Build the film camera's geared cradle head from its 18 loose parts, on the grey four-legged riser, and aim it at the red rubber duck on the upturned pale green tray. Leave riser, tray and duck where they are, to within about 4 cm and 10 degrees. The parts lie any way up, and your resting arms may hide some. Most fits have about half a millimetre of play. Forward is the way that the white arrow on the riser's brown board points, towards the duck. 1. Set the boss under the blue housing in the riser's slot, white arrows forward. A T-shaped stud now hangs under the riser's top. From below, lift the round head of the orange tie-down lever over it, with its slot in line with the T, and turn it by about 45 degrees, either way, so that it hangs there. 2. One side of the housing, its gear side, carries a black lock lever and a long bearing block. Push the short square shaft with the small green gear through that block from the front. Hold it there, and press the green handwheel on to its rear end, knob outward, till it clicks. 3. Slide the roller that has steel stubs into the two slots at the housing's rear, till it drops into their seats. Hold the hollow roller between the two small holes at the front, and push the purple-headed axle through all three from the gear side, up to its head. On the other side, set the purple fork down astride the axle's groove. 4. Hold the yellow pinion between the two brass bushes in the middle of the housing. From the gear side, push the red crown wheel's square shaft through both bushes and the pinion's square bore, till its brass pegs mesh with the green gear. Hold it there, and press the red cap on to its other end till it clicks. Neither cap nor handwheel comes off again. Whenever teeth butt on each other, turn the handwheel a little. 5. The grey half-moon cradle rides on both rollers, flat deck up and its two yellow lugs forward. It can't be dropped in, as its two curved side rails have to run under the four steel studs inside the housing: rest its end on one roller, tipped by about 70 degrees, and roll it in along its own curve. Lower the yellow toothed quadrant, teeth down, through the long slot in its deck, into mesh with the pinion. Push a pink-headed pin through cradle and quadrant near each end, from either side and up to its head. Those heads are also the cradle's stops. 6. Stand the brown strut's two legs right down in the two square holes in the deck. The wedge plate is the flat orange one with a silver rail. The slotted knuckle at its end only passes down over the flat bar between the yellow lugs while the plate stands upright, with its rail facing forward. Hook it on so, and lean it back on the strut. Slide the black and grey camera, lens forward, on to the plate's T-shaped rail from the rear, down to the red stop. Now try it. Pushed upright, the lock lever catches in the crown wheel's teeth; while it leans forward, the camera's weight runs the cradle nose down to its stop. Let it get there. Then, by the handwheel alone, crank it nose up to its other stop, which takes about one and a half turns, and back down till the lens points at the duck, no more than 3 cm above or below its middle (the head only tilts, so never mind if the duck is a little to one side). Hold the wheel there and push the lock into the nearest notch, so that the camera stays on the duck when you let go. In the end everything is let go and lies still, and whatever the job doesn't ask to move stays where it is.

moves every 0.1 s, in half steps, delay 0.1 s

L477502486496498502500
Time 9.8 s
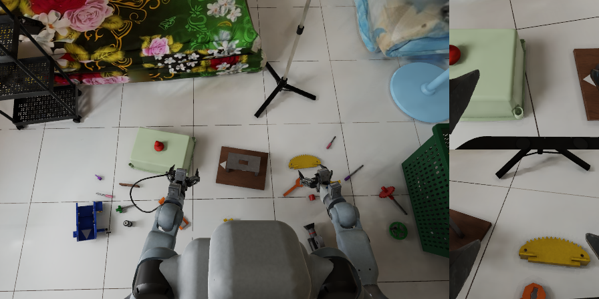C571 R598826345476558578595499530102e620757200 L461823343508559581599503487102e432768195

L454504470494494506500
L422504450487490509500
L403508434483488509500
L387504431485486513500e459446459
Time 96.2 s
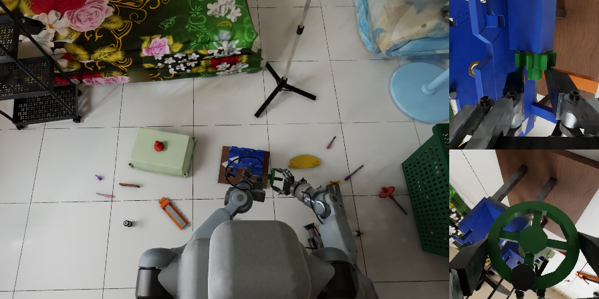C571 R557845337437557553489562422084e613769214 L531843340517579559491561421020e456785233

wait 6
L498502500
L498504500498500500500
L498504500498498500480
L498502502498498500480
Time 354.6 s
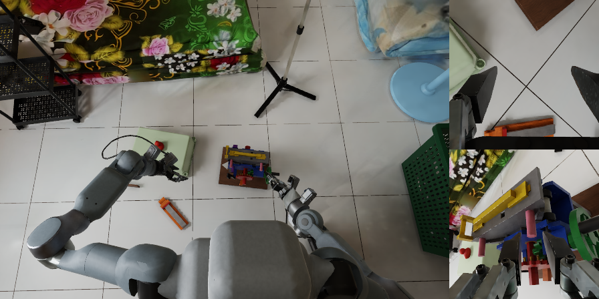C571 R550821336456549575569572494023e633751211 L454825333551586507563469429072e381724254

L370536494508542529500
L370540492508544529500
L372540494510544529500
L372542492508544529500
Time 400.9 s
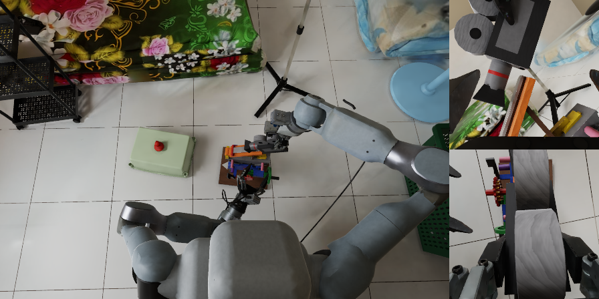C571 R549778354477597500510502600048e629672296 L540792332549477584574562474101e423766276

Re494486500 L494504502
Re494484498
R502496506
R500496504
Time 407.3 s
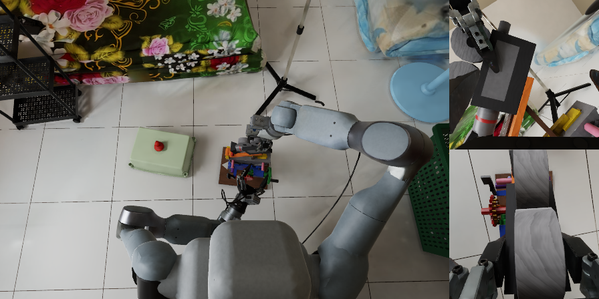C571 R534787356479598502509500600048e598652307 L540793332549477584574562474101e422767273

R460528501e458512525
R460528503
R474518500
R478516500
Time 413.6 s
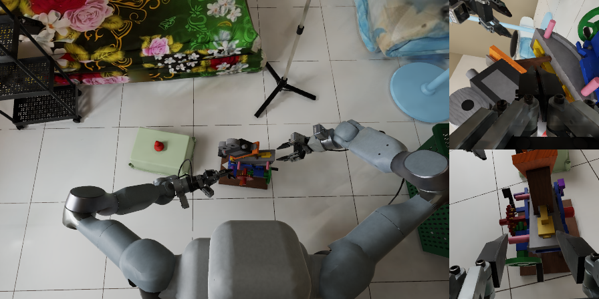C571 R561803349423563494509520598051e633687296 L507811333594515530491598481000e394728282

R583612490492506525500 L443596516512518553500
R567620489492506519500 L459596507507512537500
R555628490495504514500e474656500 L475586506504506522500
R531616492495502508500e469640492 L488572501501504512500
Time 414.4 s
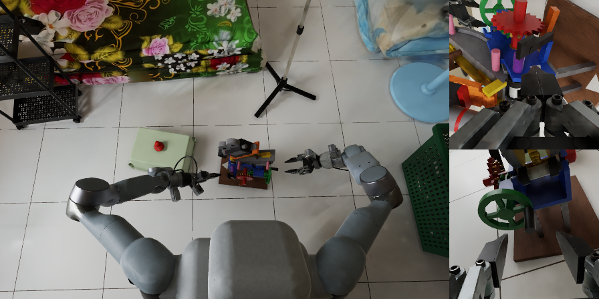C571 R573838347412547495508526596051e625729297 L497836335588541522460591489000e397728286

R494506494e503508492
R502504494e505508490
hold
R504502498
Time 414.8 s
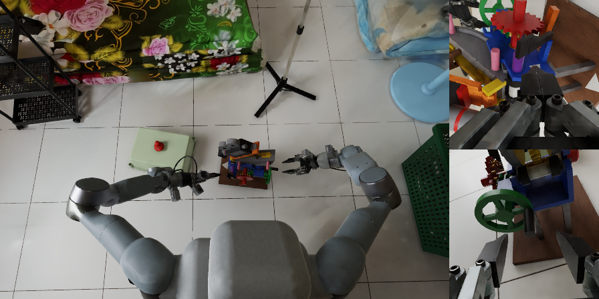C571 R571839347412547495508526596051e625731297 L497836336588541522460591489000e397728286

R504504496
R504504496
R504502496
R504502498
R504502498
hold
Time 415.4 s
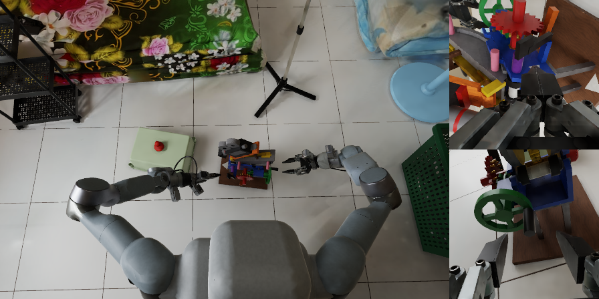C571 R571839347412547495508526596051e625731297 L497836335588541522460591489000e397728287

hold
hold
hold
R484510497500500500475
R470516496500500500475
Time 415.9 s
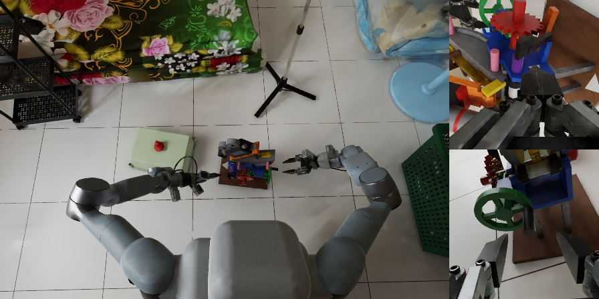C571 R571840347412548495509526596047e625731297 L497836335588541522460591489000e397728287

R472512494498498502482
R478510494498498502495
R484512501e501512492
R482510501e503510490
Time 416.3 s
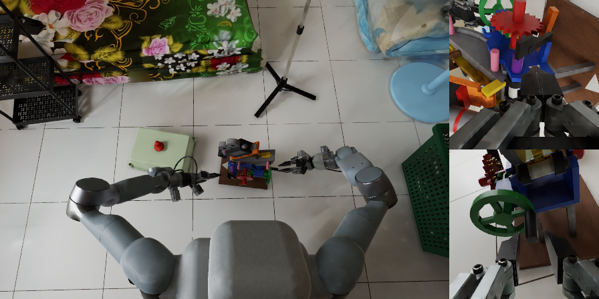C571 R566842346412547494507527596026e623733298 L497836335588541522460591489000e397728287

R486504503
R488504501
R488508497
R486508497
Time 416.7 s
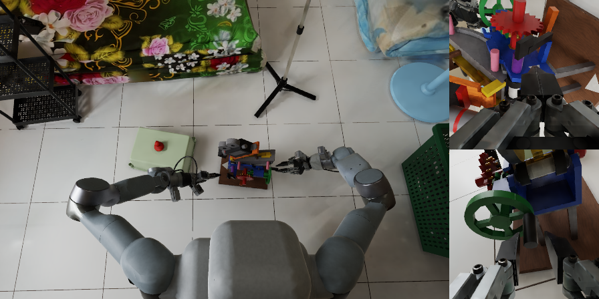C571 R564844347412547494508527596026e623735297 L497836335588541522460591489000e397728287

R488506497
R490504499e505506490
R492504497500500500473e507506490
R496498504502502500473
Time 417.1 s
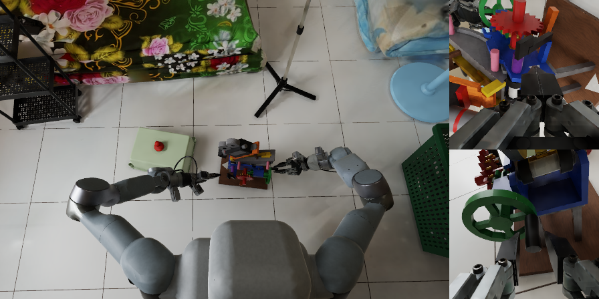C571 R561845346412547494507527596021e623736296 L497836335588541522460591489000e397728287

R502500500500500500484
R502498500500500500486
R502500500500500500486
R500500500500500500486
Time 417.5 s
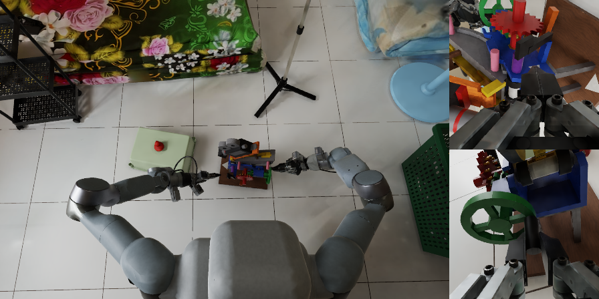C571 R561845346412547494508527596014e623736296 L497836335588541522460591489000e397728287

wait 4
R500506500
R500510498
R500518494
R501522492
R499526484
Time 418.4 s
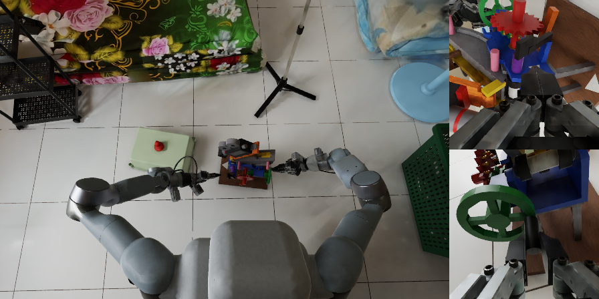C571 R561848346412547494508526596014e621739295 L497836335588541522460591489000e397728287

R500526480
R498522472e510516479
R498518468e516512475
R498508468
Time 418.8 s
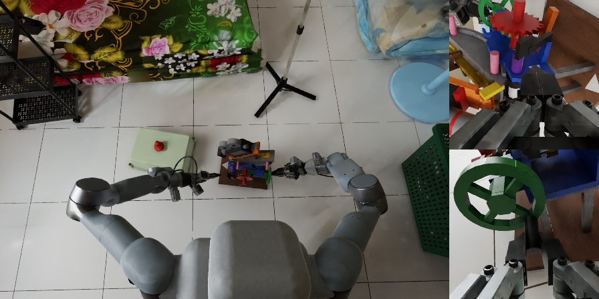C571 R561852342412548494508526596014e621741294 L497836335588541522460591489000e397728287

R499506464
R499498462
R497492462
R498484468
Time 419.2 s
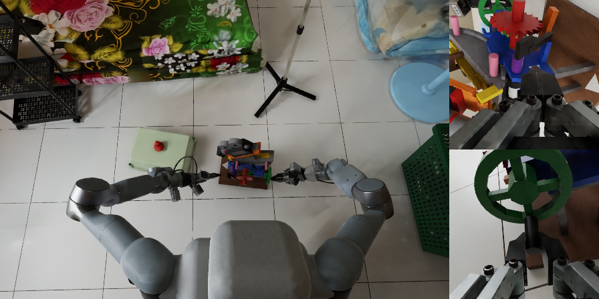C571 R560853335412547495508526596014e625740290 L497836335588541522460591489000e397728287

R498478472e536480471
R500474476e539480467
R499470482
R499468488
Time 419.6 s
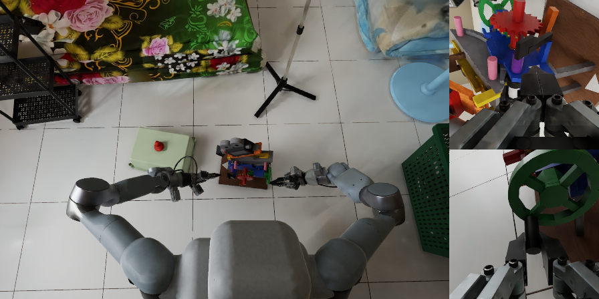C571 R559849329412547494508527596014e632735285 L497836335588541522460591489000e397728287

R501464492
R500464500
R502464506
R501466512e517486483
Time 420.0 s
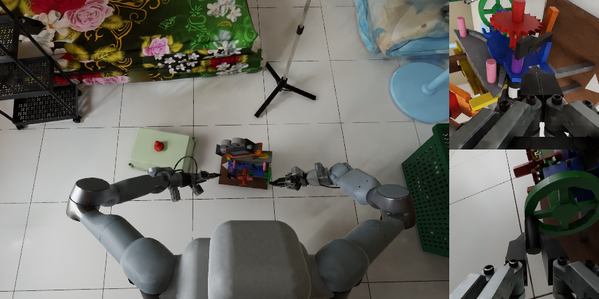C571 R559843329412547494508527596014e636731283 L497836335588541522460591489000e397728287

R503468518e515490485
R502470524
R502476528
R503480534
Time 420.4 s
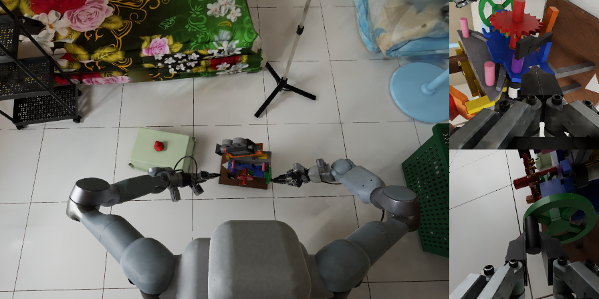C571 R560838331412547494508527596014e638729282 L497836335588541522460591489000e397728287

R503484538
R505492541
R505498542
R505508539
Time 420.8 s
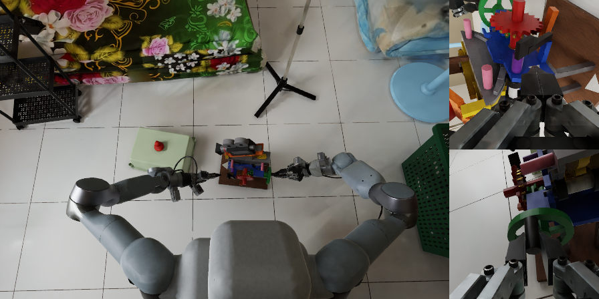C571 R560836339412547494508527596014e635730285 L497836335588541522460591489000e397728287

R505514535
R504520528
R504524524
R503530518
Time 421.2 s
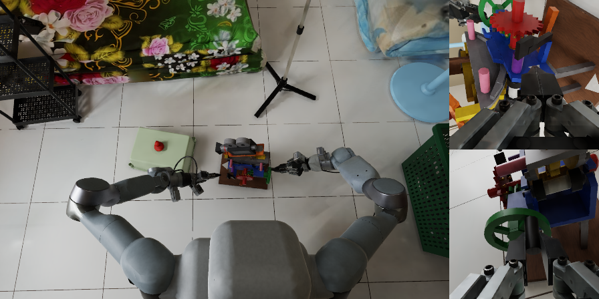C571 R561838344412547494508527596014e631734288 L497836335588541522460591489000e397728287

R503532514e474536504
R504534506e476536498
R502534500
R503534492
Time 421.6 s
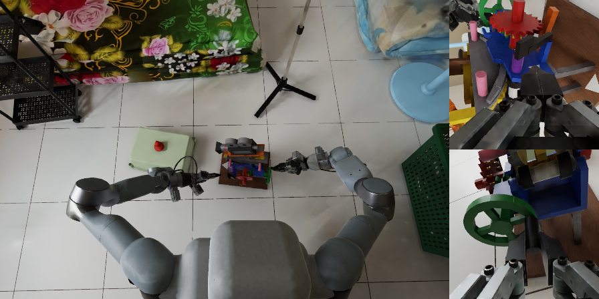C571 R561845346412547494508526596014e626740290 L497836335588541522460591489000e397728287

R501532488
R501528482
R500526476
R500520472
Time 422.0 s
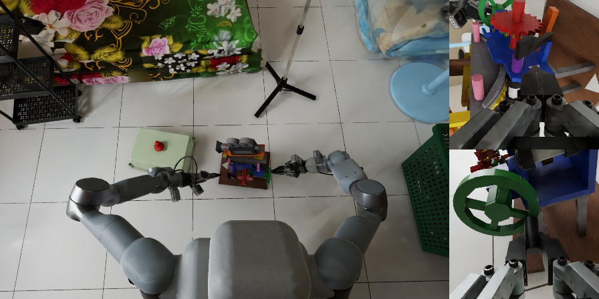C571 R561850344412547495508526596014e623744289 L497836335588541522460591489000e397728287

R499518466
R499510464
R497504460
R497496460e532490470
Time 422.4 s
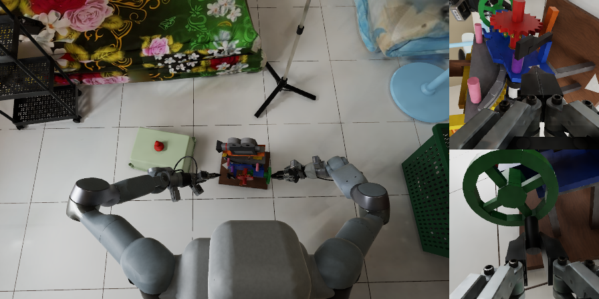C571 R560853339412547495509526596014e625744287 L497836335588541522460591489000e397728287

R497490460e535488469
R496482470
R498476472
R498472478
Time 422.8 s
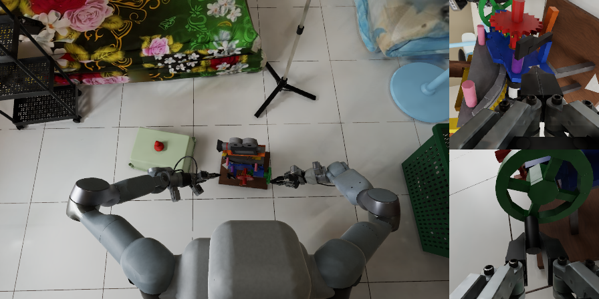C571 R560851332412547495508526596014e631742282 L497836335588541522460591489000e397728287

R499468484
R501466490
R500464496
R500466502e519482481
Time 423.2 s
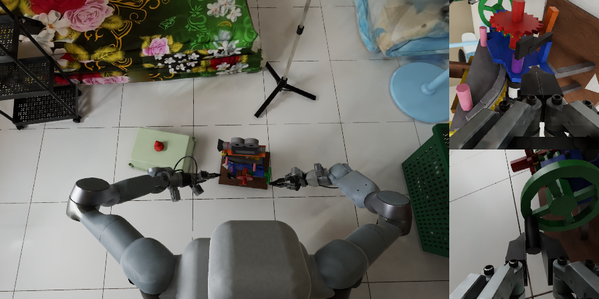C571 R559845328412547494508527596014e636737279 L497836335588541522460591489000e397728287

R502468506e517486483
R501474508
R501482508
R502490506
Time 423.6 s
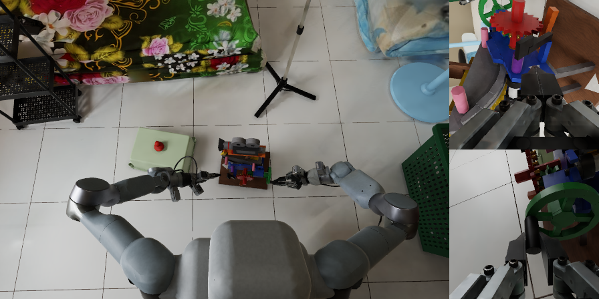C571 R560841329412547494508527596014e639734277 L497836335588541522460591489000e397728287

R500492504
R500494504
R502494504
R502494504
R500494504
R500494504
R502494504
R502494504
R500494504
R500494504
R502494504
R502494504
R500498502
R500502502
R500512498
R500520496
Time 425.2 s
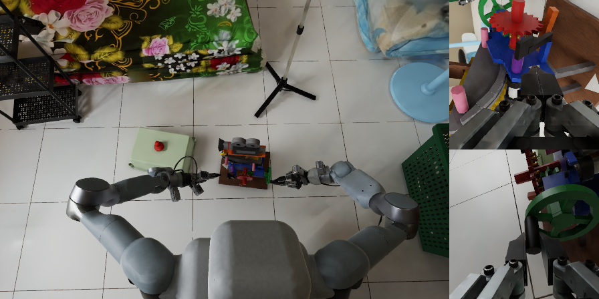C571 R560841329412547494508527596014e638734277 L497836335588541522460591489000e397728287

R500526498
R502530500
R502530506
R503528510
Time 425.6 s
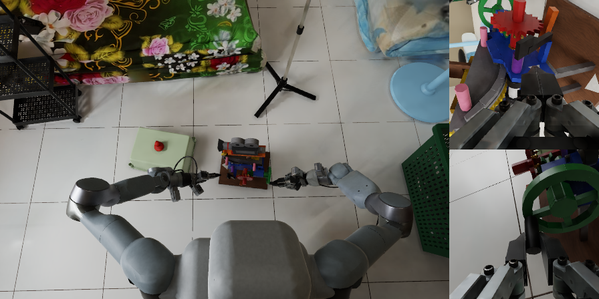C571 R559846329412547494508526596014e636738278 L497836335588541522460591489000e397728287

R503526516
R504524520
R504520524e475528506
R506516529e475528506
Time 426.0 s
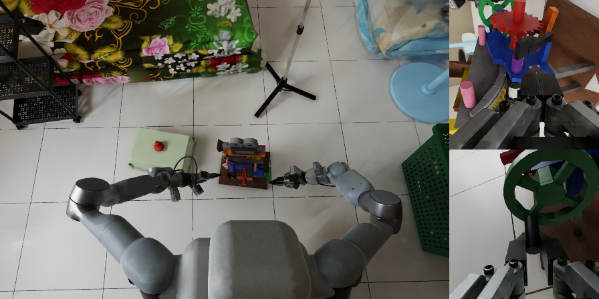C571 R560851332412547494507527596014e631743281 L497836335588541522460591489000e397728287

R505510533
R505506535
R505500535
R505494535
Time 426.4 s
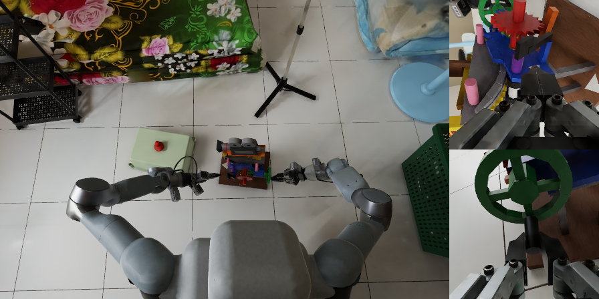C571 R560853337412547494508527596014e626747283 L497836335588541522460591489000e397728287

R505488533
R505484533
R504478528
R504476524
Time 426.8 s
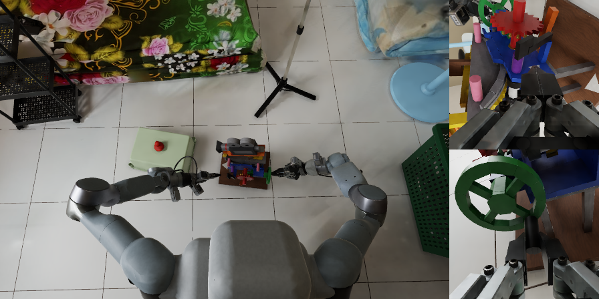C571 R561851343412547494508527596014e623747286 L497836335588541522460591489000e397728287

R503472518
R503468514
R501466510
R502466504
